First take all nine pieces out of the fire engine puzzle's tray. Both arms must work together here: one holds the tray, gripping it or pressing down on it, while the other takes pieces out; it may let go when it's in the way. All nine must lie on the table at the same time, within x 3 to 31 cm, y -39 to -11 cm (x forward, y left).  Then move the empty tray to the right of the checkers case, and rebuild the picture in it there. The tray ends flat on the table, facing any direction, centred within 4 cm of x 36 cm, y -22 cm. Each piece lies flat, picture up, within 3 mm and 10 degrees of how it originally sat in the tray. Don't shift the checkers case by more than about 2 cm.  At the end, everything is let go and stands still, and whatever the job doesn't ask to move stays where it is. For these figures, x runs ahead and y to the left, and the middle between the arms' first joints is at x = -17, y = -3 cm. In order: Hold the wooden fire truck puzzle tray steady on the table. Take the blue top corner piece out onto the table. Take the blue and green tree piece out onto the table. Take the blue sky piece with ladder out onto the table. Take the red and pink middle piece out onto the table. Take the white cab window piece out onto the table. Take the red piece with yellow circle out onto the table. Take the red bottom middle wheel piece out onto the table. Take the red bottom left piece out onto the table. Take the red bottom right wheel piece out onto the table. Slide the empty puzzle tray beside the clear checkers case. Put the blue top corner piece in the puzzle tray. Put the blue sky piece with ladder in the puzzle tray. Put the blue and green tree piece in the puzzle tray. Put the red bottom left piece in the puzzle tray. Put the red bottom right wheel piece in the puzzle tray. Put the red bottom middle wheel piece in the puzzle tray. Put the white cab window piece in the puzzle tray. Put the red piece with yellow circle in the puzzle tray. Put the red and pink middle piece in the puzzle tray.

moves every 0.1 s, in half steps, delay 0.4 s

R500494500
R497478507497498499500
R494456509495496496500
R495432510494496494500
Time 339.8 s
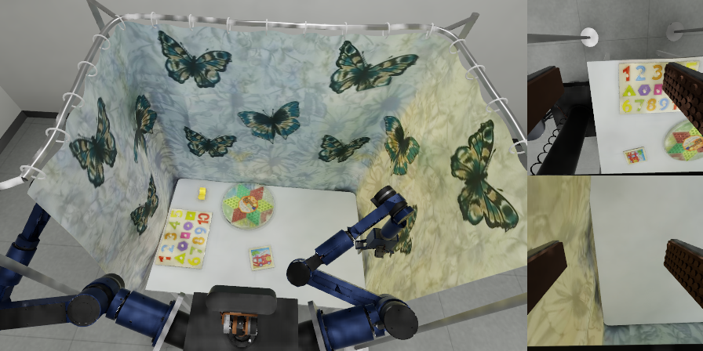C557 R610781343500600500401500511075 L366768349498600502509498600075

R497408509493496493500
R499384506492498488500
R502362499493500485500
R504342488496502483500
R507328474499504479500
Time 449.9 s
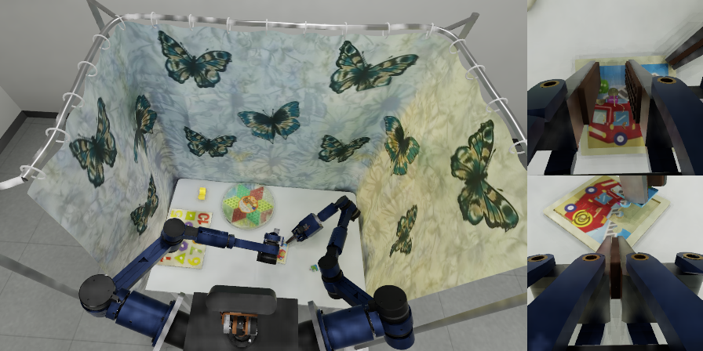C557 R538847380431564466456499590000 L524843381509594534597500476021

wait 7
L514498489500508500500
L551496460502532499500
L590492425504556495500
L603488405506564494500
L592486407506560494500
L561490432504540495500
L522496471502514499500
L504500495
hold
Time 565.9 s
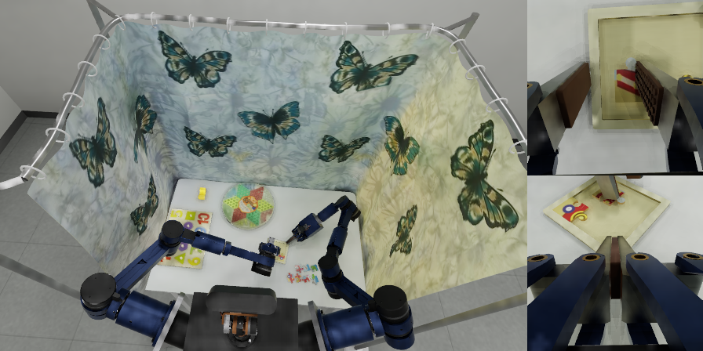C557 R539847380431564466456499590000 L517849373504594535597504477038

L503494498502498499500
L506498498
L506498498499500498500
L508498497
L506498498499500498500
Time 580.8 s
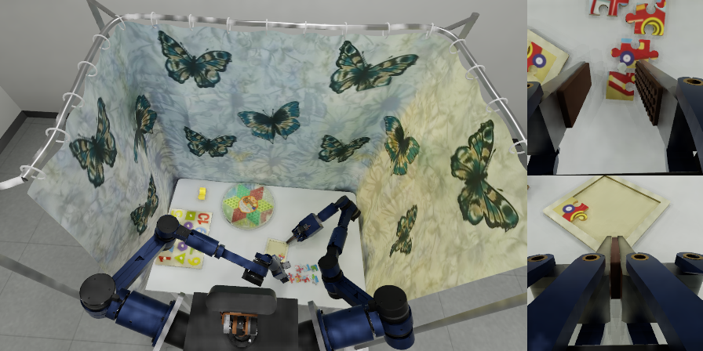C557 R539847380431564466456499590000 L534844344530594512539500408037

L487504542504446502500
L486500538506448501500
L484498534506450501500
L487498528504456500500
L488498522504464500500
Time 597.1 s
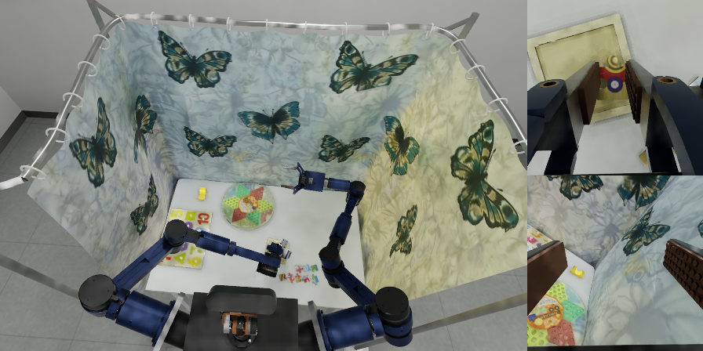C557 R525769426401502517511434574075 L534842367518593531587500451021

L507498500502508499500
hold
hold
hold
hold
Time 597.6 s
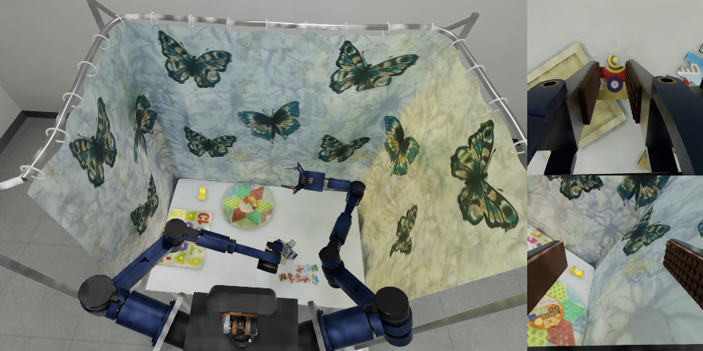C557 R525769426401502517511434574075 L542840366528592527571499429021

L502502499500502500500
L508504497498508501500
L516508495498518501500
L523510492498524501500
L528512492498528501500
L533512493500532500500
L534510494501532497500
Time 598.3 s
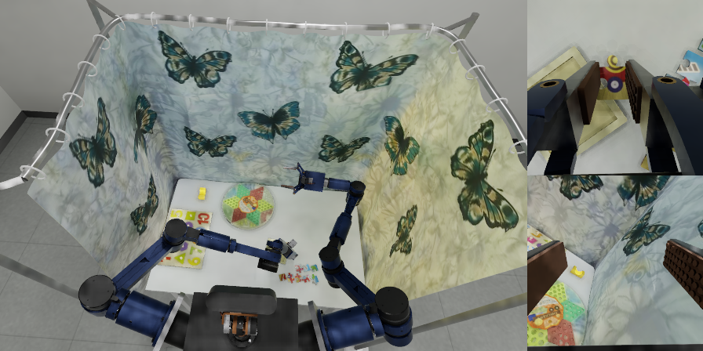C557 R525769426401502517511434574075 L543840366529592525566500425021

L534506494501530497500
L531504497502528496500
L529502498502524496500
L522502500502518496500
L514500500502510496500
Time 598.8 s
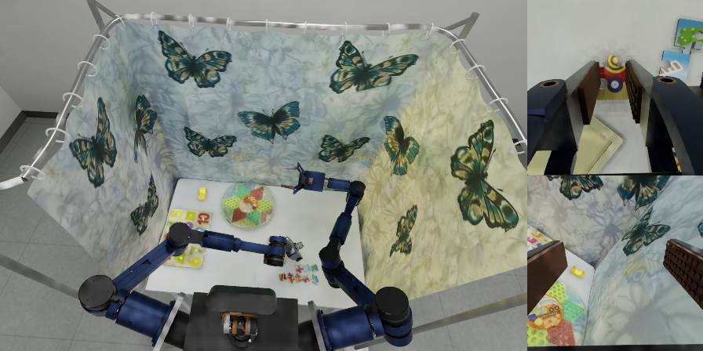C557 R525769426401502517511434574075 L551843365535592516542500409021

hold
hold
hold
hold
hold
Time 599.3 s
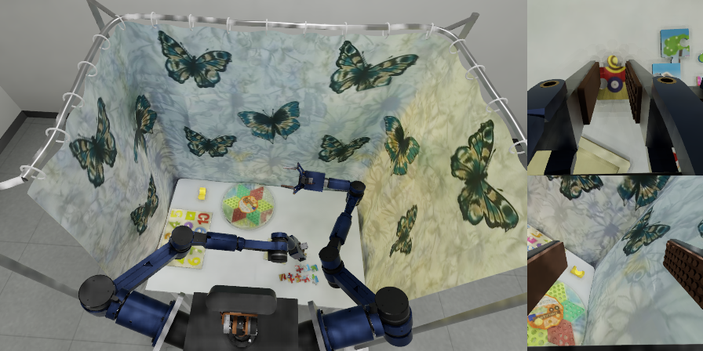C557 R525769426401502517511434574075 L557843365541591512526501403021

L499508498
L500516500
L500518500
L499516498
L499510498
L500508500
L500510500
L500506500498500501518
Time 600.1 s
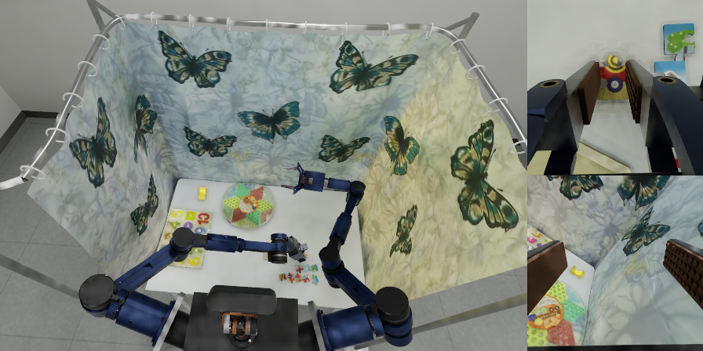C557 R525769426401502517511434574075 L557846364541591511526501403021

L500502500498500501518
L502500499500500500513
hold
hold
hold
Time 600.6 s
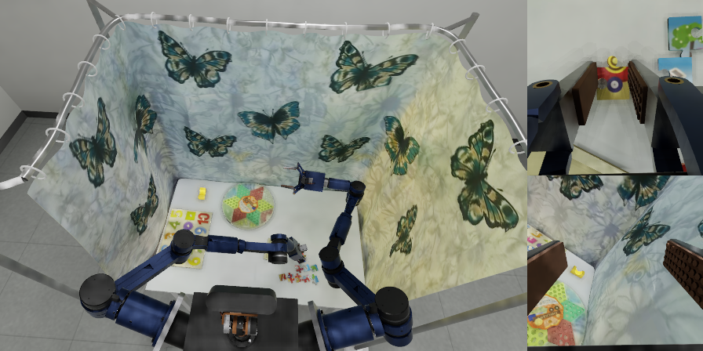C557 R525769426401502517511434574075 L557848364540591511526500403031

hold
L500492500
L500488500
L499480503
L499474503
L499474503
L501486502
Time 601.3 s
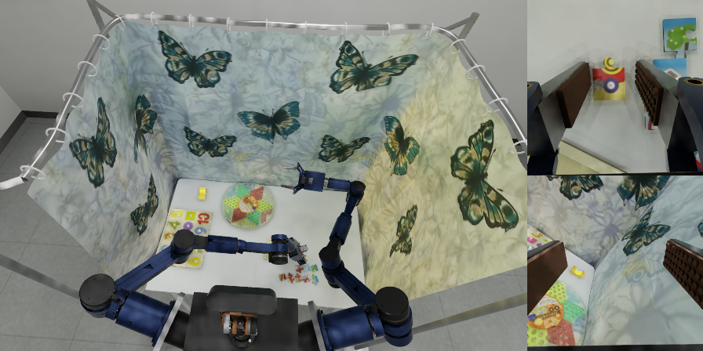C557 R525769426401502517511434574075 L557848364540591511525500403038

L501496502
hold
hold
hold
L500496500500500500495
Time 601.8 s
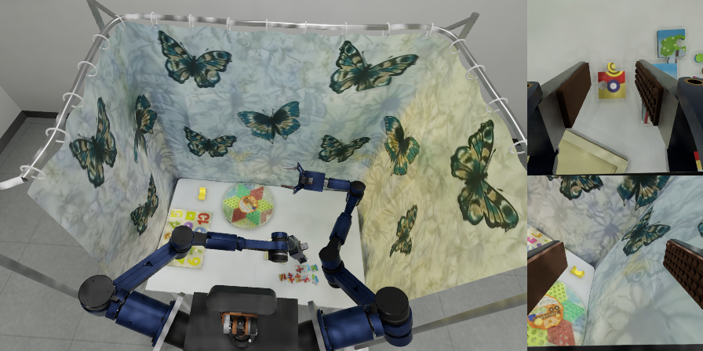C557 R525769426401502517511434574075 L557843364540591511525500403038

L500494500500500500495
L500496500500500500495
L500500500500500500495
L500500500500500500495
L500500500500500500495
L500500500500500500495
L500500500500500500495
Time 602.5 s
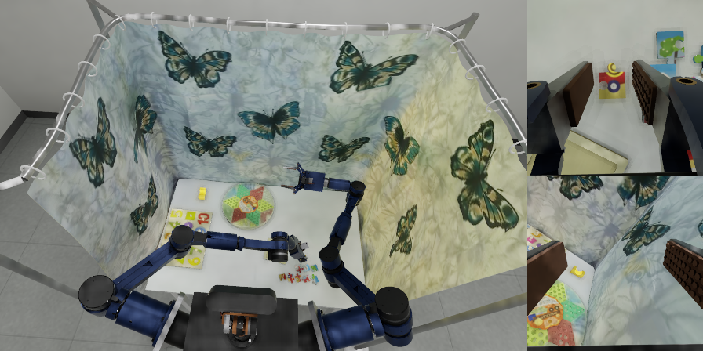C557 R525769426401502517511434574075 L557842364540591511525500403032

hold
hold
hold
L496502500500498500500
L489504502501494502500
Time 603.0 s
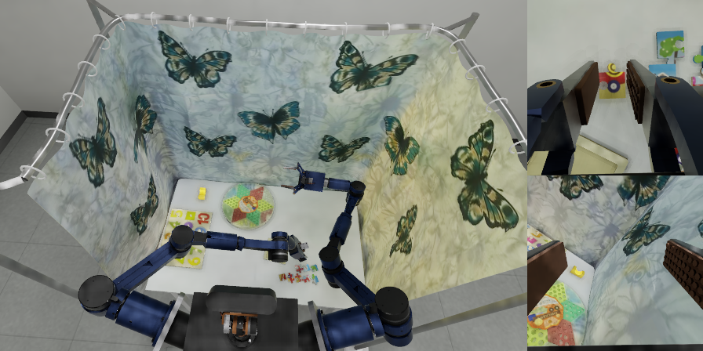C557 R525769426401502517511434574075 L557842364540591511525500403023

L479506504499488503500
L470510505500484504500
L462510511502480503500
L459508510502478503500
L455506512504476502500
L457500511504474500500
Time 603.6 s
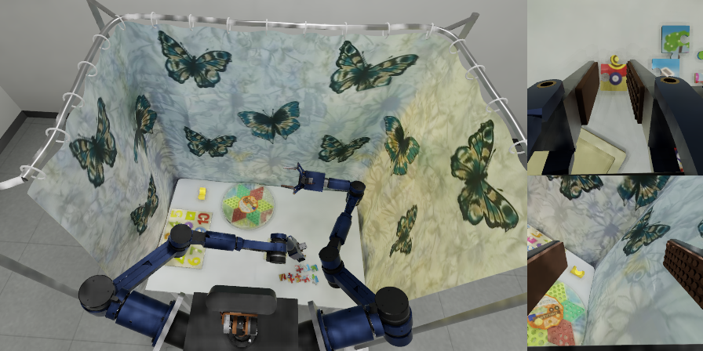C557 R525769426401502517511434574075 L554843364538591514532501405023

L460496512505472497500
L464494514504472495500
L469490511505476492500
L473488510505478492500
L478488507505482492500
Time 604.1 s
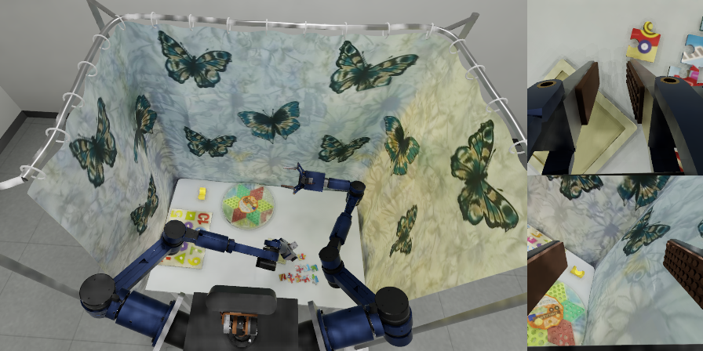C557 R525769426401502517511434574075 L543844367533591525553504416023

L486490504504488495500
L491496504501492497500
L497498502
hold
hold
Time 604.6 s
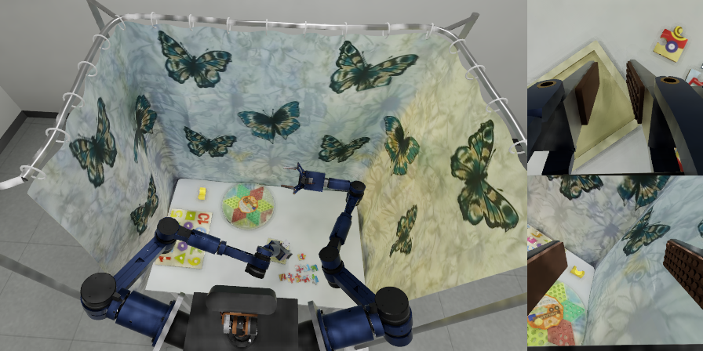C557 R525769426401502517511434574075 L536841369533588535570502429023

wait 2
L494502502500496500500
L477510505501486502500
L457516511503472501500
L442520514502462499500
L435518513503456498500
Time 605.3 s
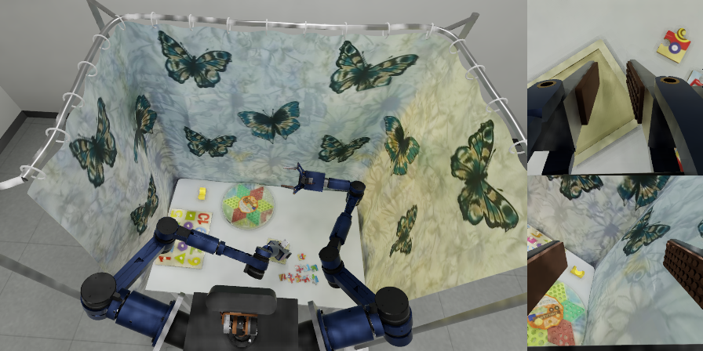C557 R525769426401502517511434574075 L535841370532588536572502431023

L436514515507456496500
L443510511506460494500
L453506509506468494500
L471502507505480497500
L490502499502494499500
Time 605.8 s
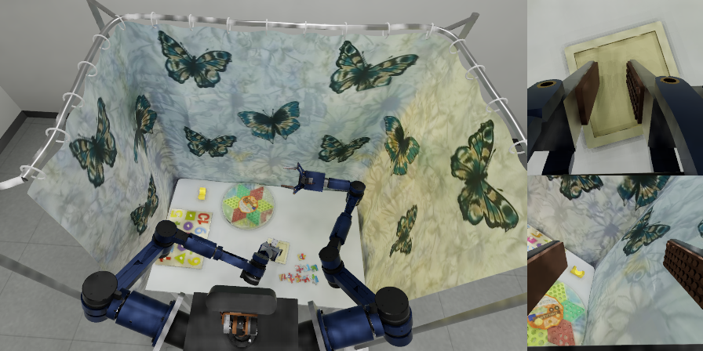C557 R525769426401502517511434574075 L522845374520586547591502458023

hold
hold
hold
hold
L500502500
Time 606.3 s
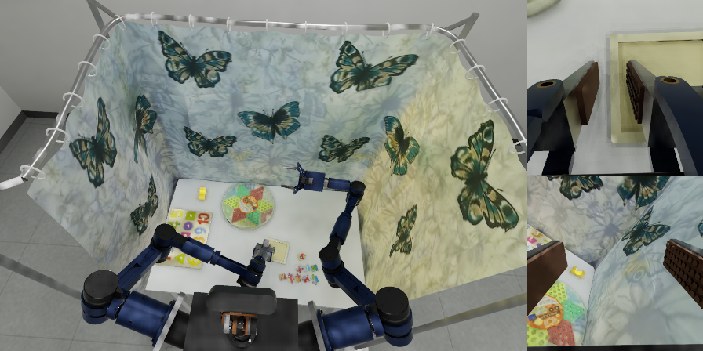C557 R525769426401502517511434574075 L513845376513583554597500477023

L500504500
L500506500
L500506500
L502504499
L500504500
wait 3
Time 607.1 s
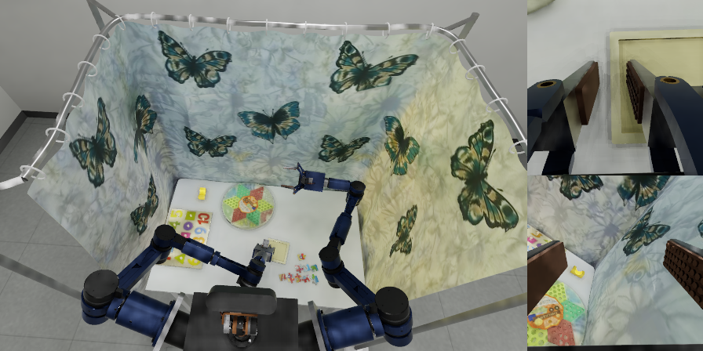C557 R525769426401502517511434574075 L513847376513583554597500477023

hold
L502502499
L502504499
L502504499
hold
L502502499500500500495
L500500500500500500495
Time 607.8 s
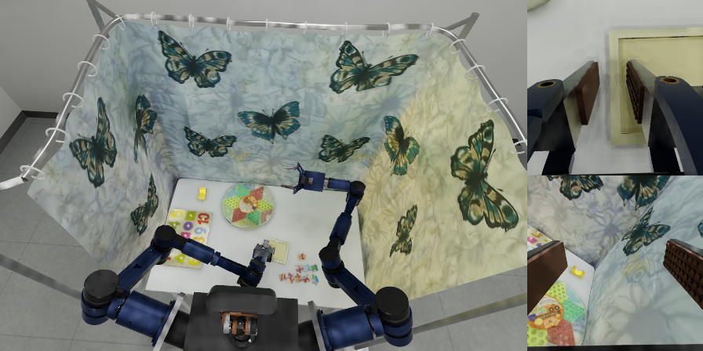C557 R525769426401502517511434574075 L513847376513583554597500477023

L500500500500500500492
L500500500500500500492
L500500500500500500493
L500500500500500500495
L500500500500500500495
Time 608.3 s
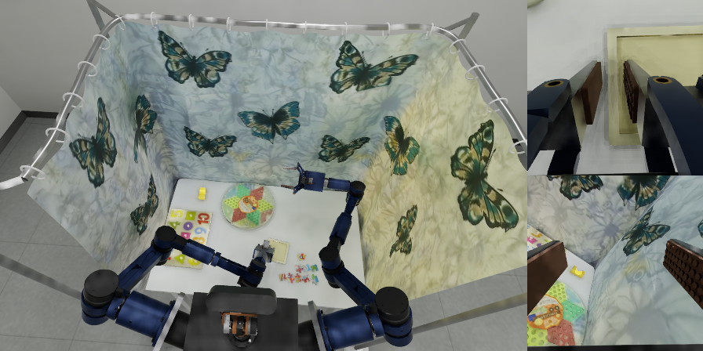C557 R525769426401502517511434574075 L514848375513583554597500477018

L500500500500500500495
hold
hold
hold
hold
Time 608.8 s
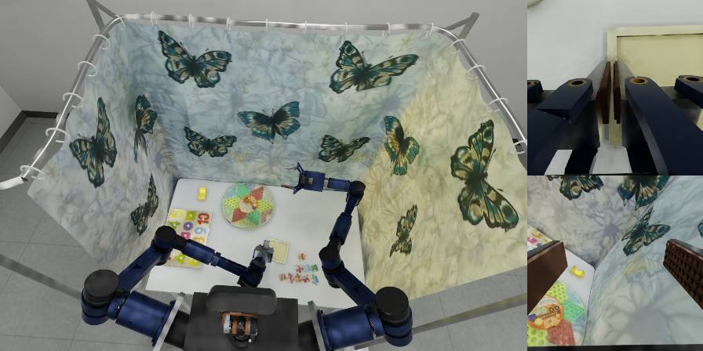C557 R525769426401502517511434574075 L514848375513583554597500477002

hold
L500502500
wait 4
L507498510500504500500
L513498520500510500500
L509498518500508500500
L509498518500506500500
L514500522500508500500
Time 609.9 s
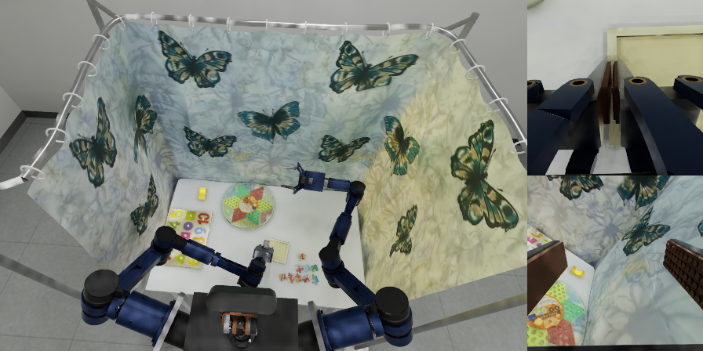C557 R525769426401502517511434574075 L514848376513583554597500476002

L515500524500510500500
L513498525500510500500
L510498520500508500500
L511500521500508500500
L515500524500510500500
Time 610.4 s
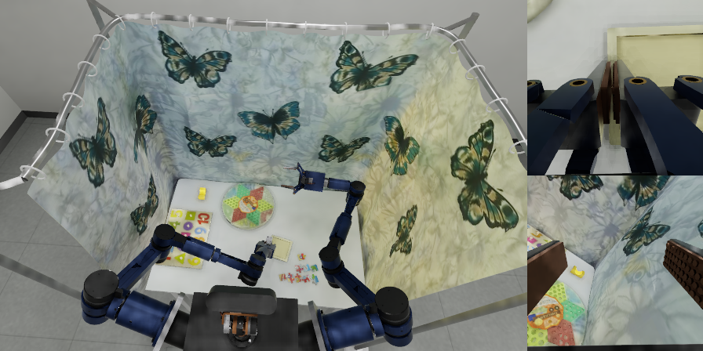C557 R525769426401502517511434574075 L518848380518584552595500468002

L513498525500510500500
L513500525500510500500
L511500521500508500500
L511500521500508500500
L514498522500510500500
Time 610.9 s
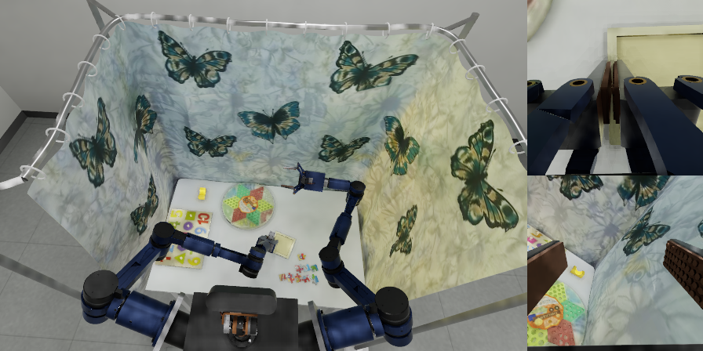C557 R525769426401502517511434574075 L521848386522584550591500459002

L513498525500510500500
L515500526500510500500
L511500521500506500500
L512498518500506500500
L516500521500510500500
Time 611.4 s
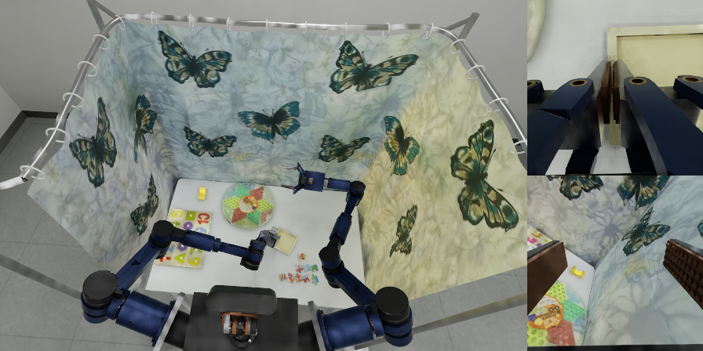C557 R525769426401502517511434574075 L525848392527584547587500451002

L515500524500510500500
L513500525500510500500
L510500520500508500500
L512500518500508500500
L516500521500510500500
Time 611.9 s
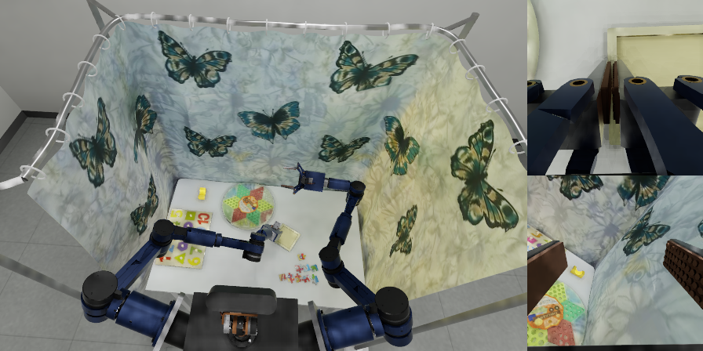C557 R525769426401502517511434574075 L529848398530584545582500443002

L515498524500510500500
L515498524499510498500
L512500518499508498500
L509500518500506500500
L512500518502506499500
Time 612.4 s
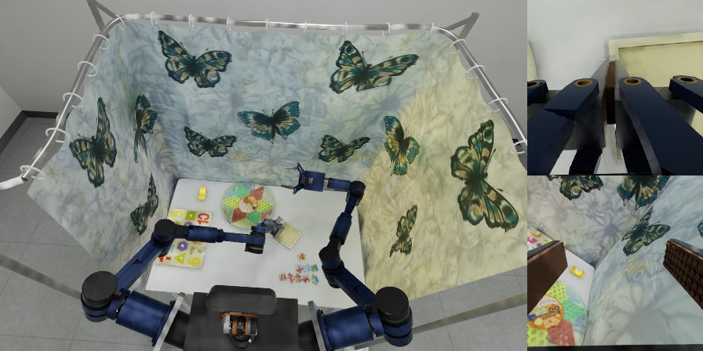C557 R525769426401502517511434574075 L532848403534584542577501436000

L512500518500506500500
L510500515500508500500
L510498512500506500500
L509500511500504500500
L509500511500504500500
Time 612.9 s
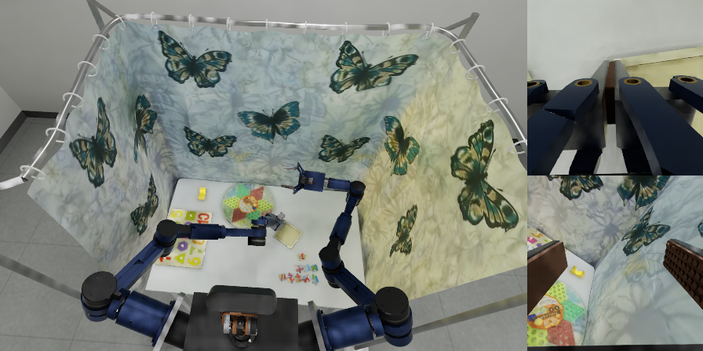C557 R525769426401502517511434574075 L536848409538584539572500430000

L505500508
L504500507500504500500
L504500507
L505500508500502500500
L506500506500504500500
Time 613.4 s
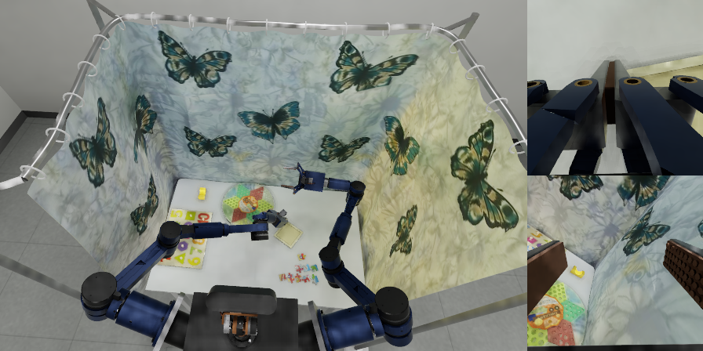C557 R525769426401502517511434574075 L538848412540584537568501427000

L506500506
L504500507
L503500505500502500500
L502500503
L502500503
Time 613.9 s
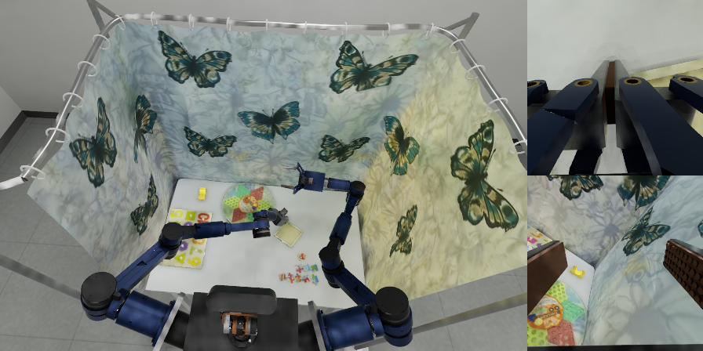C557 R525769426401502517511434574075 L539848414541584536565501424000

L504498502500502500500
L504500502
L502500503
L502500503500502500500
L502500503
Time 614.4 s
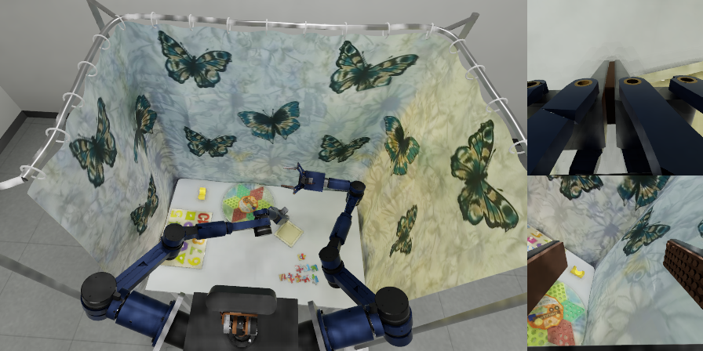C557 R525769426401502517511434574075 L540848415541584536564501423000

L502500503
L504500502500502500500
L504500502
L502500503499502498500
L502500503
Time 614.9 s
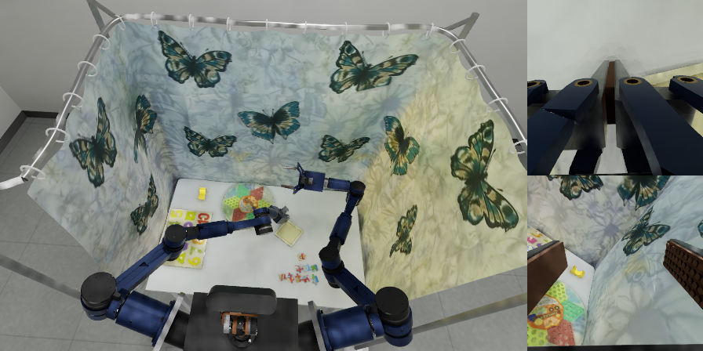C557 R525769426401502517511434574075 L540848416542584535563501422000

hold
hold
hold
hold
L500500500500500500519
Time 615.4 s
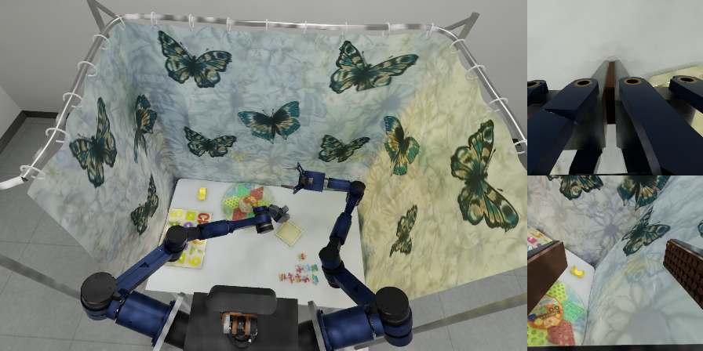C557 R525769426401502517511434574075 L541848417543584534562500422000

L500500500500502500519
L500500500500502500516
hold
hold
hold
hold
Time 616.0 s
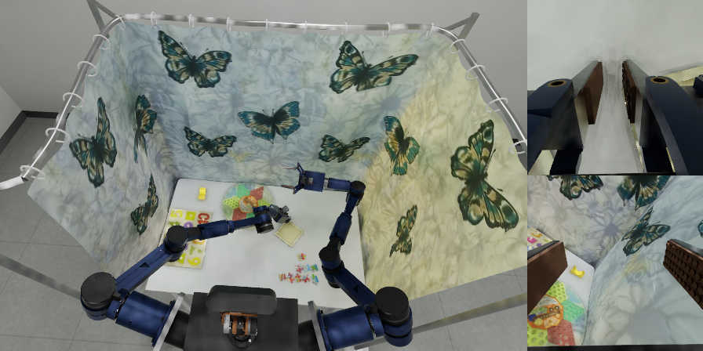C557 R525769426401502517511434574075 L541848416543584534561500421017

L500494500500500500505
L500488500500500500505
L501478502500498500519
L499472503500498500517
L499470503501500502512
L499482503
L501494502
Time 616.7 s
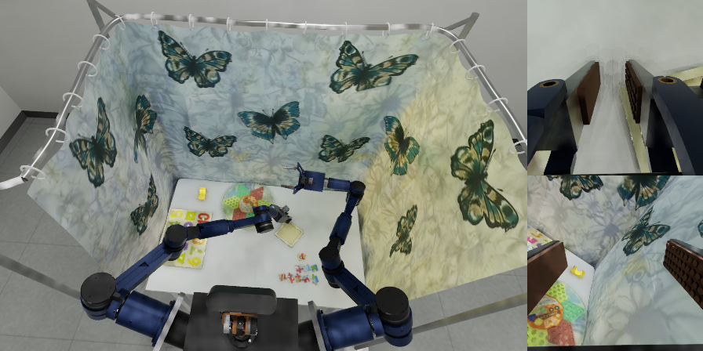C557 R525769426401502517511434574075 L541846416544584533561500421024

hold
hold
hold
L500498500500500500495
L500494500500500500495
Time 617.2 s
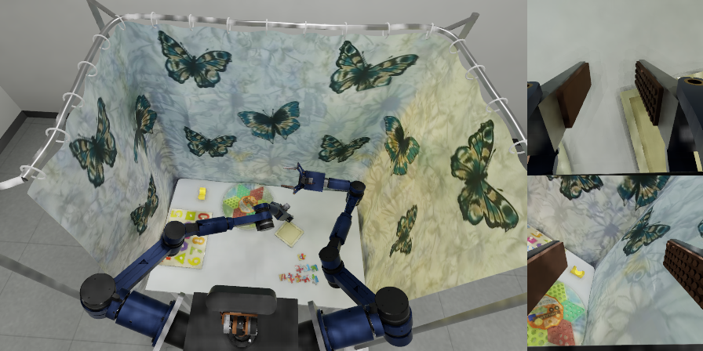C557 R525769426401502517511434574075 L542841417543584534561501421038

L500496500500500500492
L500498500500500500492
L500500500500500500492
L500500500499500498495
hold
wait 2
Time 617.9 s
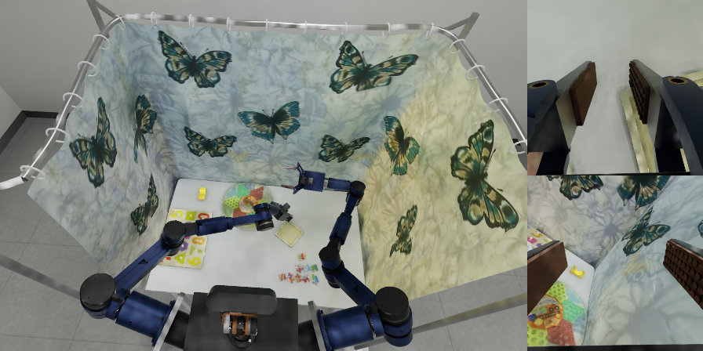C557 R525769426401502517511434574075 L541841416543584534561501421026

hold
L498502497
L490510488499496503500
L482518476499490506500
L478522469498486504500
L474520464499486503500
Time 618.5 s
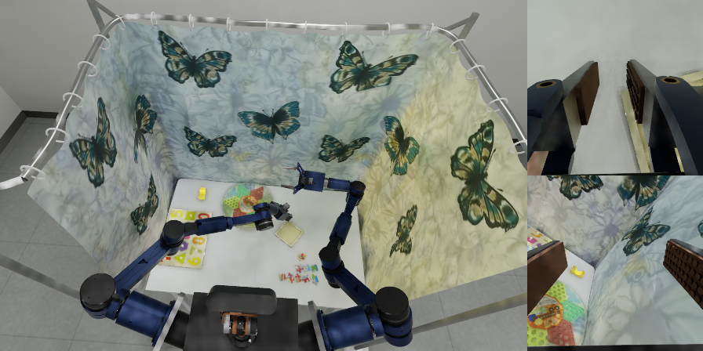C557 R525769426401502517511434574075 L541841416543584534561500421023

L474516464501484502500
L480508465502484499500
L485502469502486496500
L488500477502490496500
L494500487
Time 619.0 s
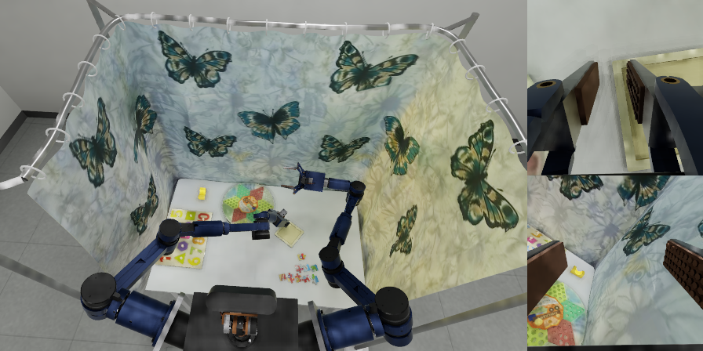C557 R525769426401502517511434574075 L536845409537585537570501429023

L497500495
L499500498
hold
hold
hold
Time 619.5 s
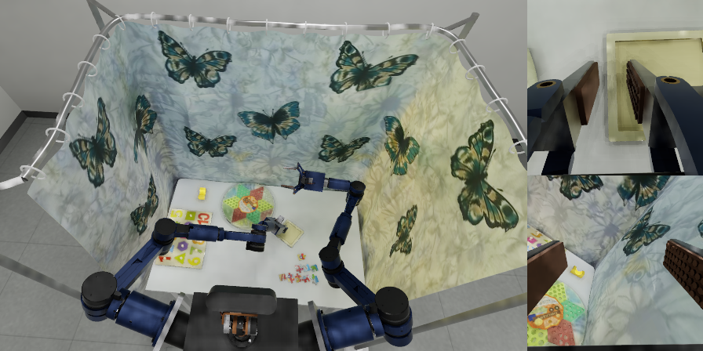C557 R525769426401502517511434574075 L533845403535584542577500436023

L500502500
L501504502
L499504503
L498504501
L500504500
L500504500
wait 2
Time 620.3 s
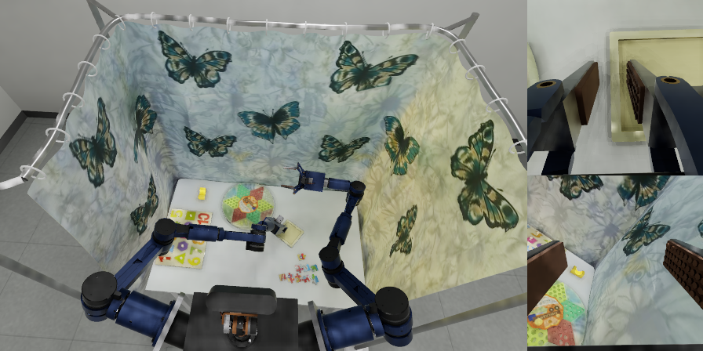C557 R525769426401502517511434574075 L533846404535584542577500436023

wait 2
L502502499
L502504499
L502504499
L502504499
hold
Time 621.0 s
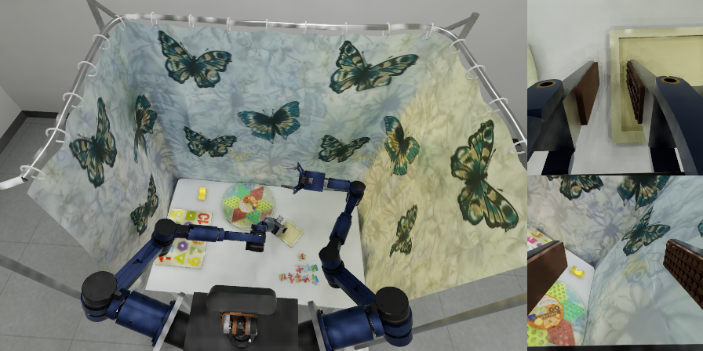C557 R525769426401502517511434574075 L533847404535584542577500436023

L500502500500500500495
L500502500500500500495
L500502500500500500492
L500500500500500500492
L500500500500500500493
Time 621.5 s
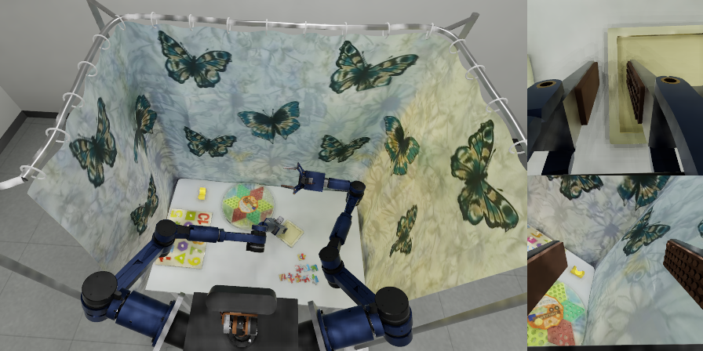C557 R525769426401502517511434574075 L533848404535584542577500436023

L500500500500500500495
L500500500500500500495
L500500500500500500495
hold
hold
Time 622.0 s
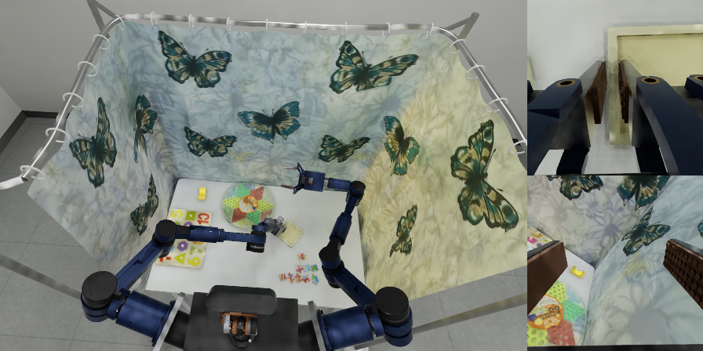C557 R525769426401502517511434574075 L533848404535584542577500436009

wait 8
L507500510500504500500
L513498520500508500500
L509498518500506500500
L508500516500506500500
L511500517500508500500
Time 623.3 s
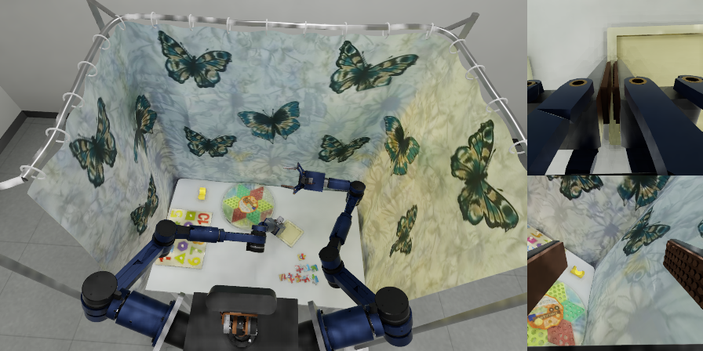C557 R525769426401502517511434574075 L533848404535584542577500436002

L511500517500508500500
L510500515500506500500
L509500513500506500500
L508500512
L505500511500504500500
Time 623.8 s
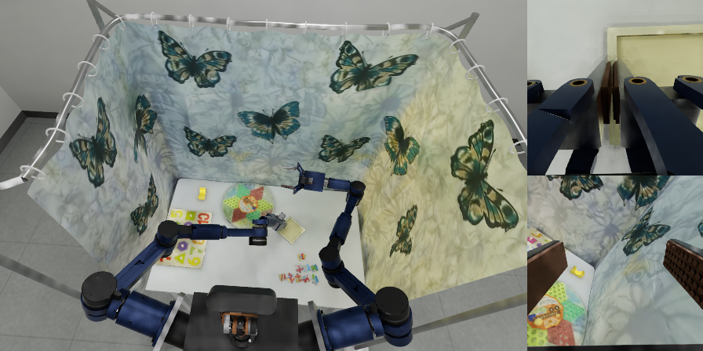C557 R525769426401502517511434574075 L536848409538584539571500430002

L504500507
L504500507500504500500
L505500508
L505500508500502500500
L504500507500504500500
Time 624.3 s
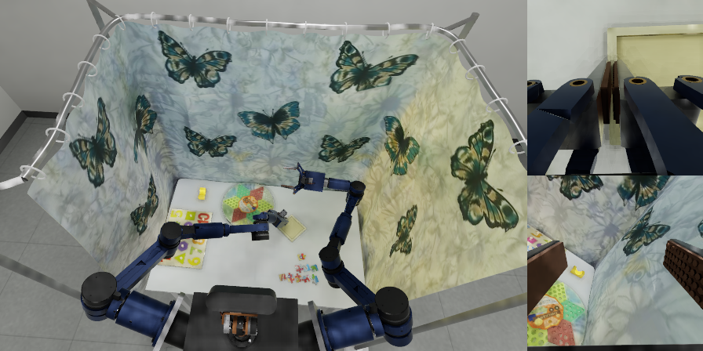C557 R525769426401502517511434574075 L538848412540584537568501427002

L503500505
L504500507
L503500505500502500500
L504500502
L503500505500502500500
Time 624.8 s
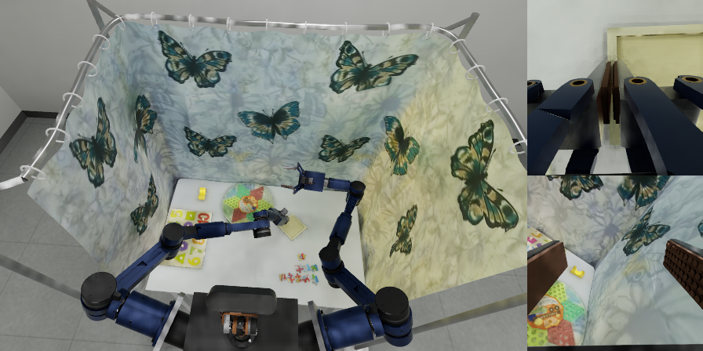C557 R525769426401502517511434574075 L539848414541584536565501424002

L503500505
L502500503499502498500
hold
L501500502
L502500503500502500500
